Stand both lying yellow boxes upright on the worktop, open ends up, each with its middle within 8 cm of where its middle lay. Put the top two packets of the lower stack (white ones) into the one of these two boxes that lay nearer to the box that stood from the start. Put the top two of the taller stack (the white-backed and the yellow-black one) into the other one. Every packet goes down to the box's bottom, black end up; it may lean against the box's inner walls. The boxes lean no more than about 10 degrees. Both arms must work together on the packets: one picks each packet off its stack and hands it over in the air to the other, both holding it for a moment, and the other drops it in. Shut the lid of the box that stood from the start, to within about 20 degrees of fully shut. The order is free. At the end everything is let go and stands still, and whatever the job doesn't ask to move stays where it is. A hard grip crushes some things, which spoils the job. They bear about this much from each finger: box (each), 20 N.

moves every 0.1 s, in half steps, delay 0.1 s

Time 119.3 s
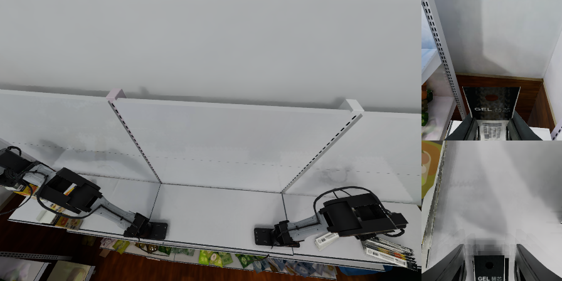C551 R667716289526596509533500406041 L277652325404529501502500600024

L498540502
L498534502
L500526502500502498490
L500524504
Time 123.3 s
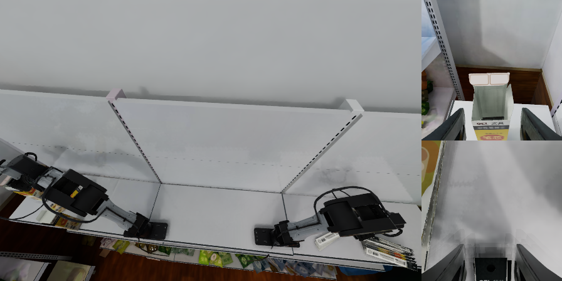C551 R667717289526596509533500406041 L288659324405531503504501600045

L530470501
L532470501
L526470502
L520472502
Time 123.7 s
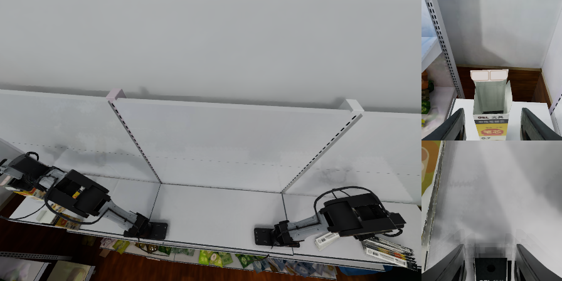C551 R667717289526596509533500406041 L291658324405531503504502600045

L516476503
L516478503
L516478503
L512480501
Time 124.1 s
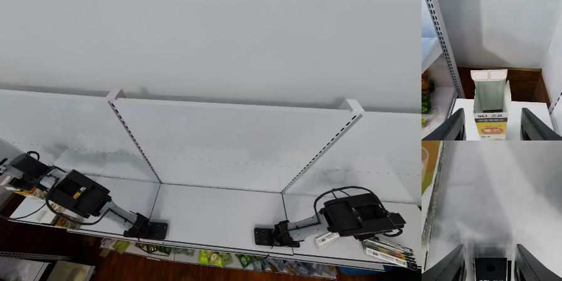C551 R667717289526596509533500406041 L292657325405530503504502600045

L508488499
L504498498
hold
hold
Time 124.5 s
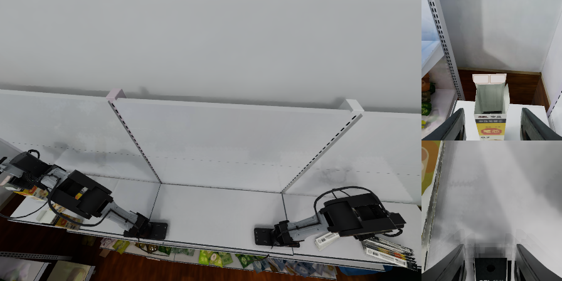C551 R667717289526596509533500406041 L293655324404529502502501600045

hold
hold
R500500498502500500480 L498500504498504498500
R500500500502500498480 L499502506494506497500
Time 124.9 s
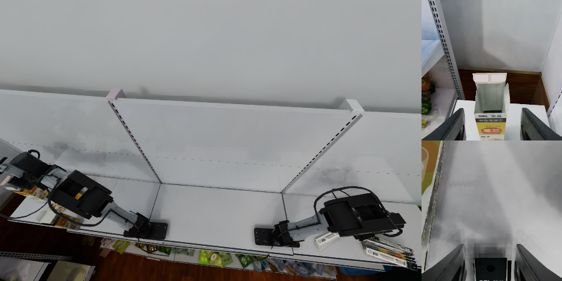C551 R667717289526596509533500406027 L293656324405530502502501600045

R500500500502500500490 L499504510487514493525
L499504516479522492525
L498500522473530490511
L496494526469536491500
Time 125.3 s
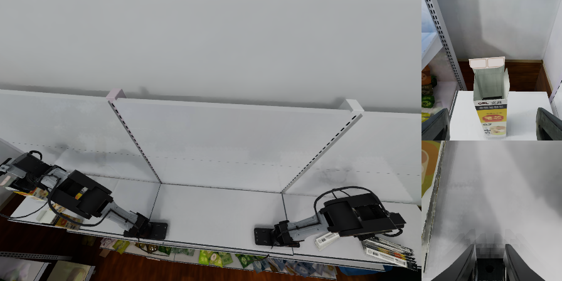C551 R667717289526596509533500406024 L295661325408538505509509599069

R500494500500500498500 L494488529467540493500
R500488500502500496500 L492490525465542495500
R502482500 L492498521465544493500
R504476502501500492500 L492504519465544491500
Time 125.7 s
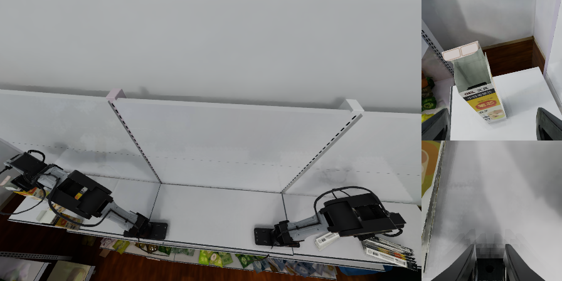C551 R667717289526596509533500406024 L297663329413548514528523593069

R504476502501500492500 L492510519465544491500
R504476502501500492500 L492520519465544491500
R508476501501500492500 L493530517463546489500
R508476501501500492500 L495536512463546487500
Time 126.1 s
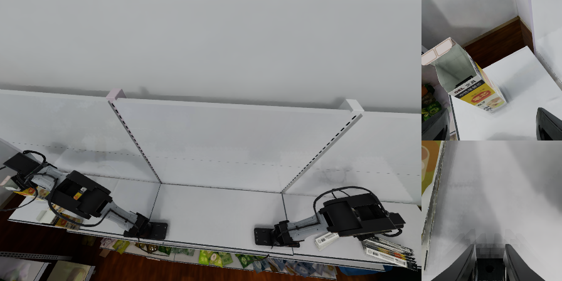C551 R667717289526596509533500406024 L299666330422559521548535580069

R508476501501500492500 L495532510465546489500
R508476501501500492500 L493530511465546489500
R508480501501500494500 L495532508467546489500
R504490502 L495534506467546491500
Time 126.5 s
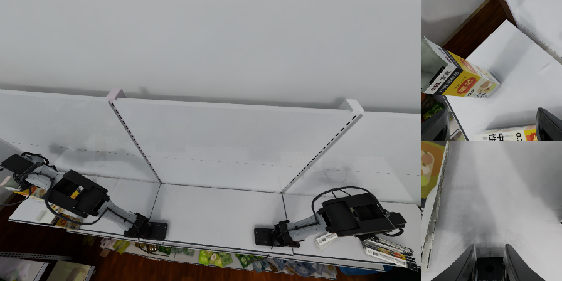C551 R667715289529595510533499406024 L302672331434571524567542561069

R502496502 L496536502467546491500
L496536502467546489500
R502498502 L496538500467544489500
R502498502 L494538499469544489500
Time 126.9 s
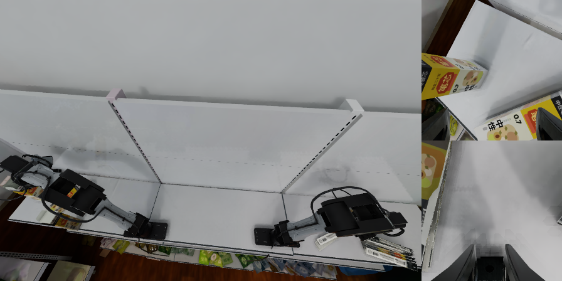C551 R667714289529595510533499406024 L306679330448582522583544535069

L494538497469546489500
L494538495469546489500
L493538493471546488500
L493540491471544488500
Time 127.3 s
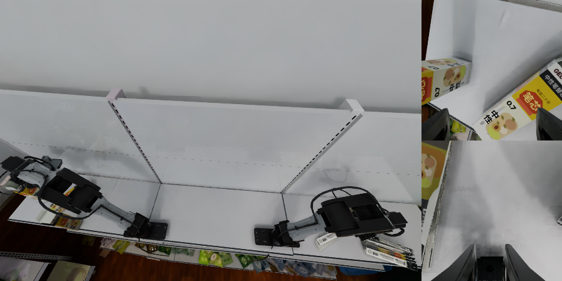C551 R667714289529595510533500406024 L309684329460590517592539510069

L493542489469544489500
L493542487469544489500
L491542487467544487500
L489542487467544487500
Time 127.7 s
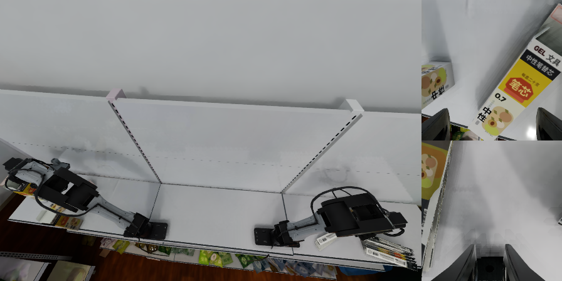C551 R667714290529595510533500406024 L311689327471595510595530488069

L487546487467544487500
L489546489467544487500
L489546493469544487500
L490542497473540488500
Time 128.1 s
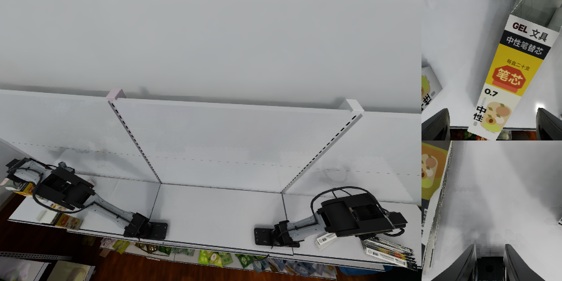C551 R667714290529595510533500406024 L312695324480598497592517464069

L488538497477534490500
L488534497481528492500
L488532499483526491500
L488532501485524491500
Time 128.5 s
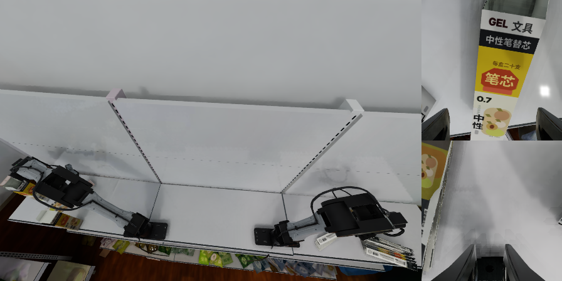C551 R667714290529595510533500406024 L312698323484598491587510452069

L488532501487520493500
L490530501489518493500
L490528501489516493500
L490524503494514495500
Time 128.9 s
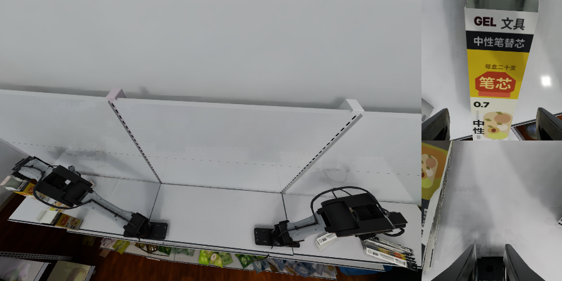C551 R667714290529595510533500406024 L312700323486598486584504446069

L490522505496510494500
L490520505498508496500
L491520507498506496500
L491520507500506496500
